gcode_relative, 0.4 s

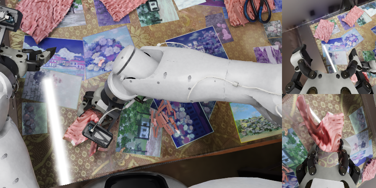R 299 201 32, -28 41 -87, 49 84 24, 63. L 450 351 188, 76 -20 -61, -25 -97 1, 121. Camera 160 210 864, 23 -17 -96, -5 -98 17

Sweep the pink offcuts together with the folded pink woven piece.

T1 G91 G1 X-0.2 Y1.2 Z-7.1 A0.0 B0.0 C0.0 S57.4
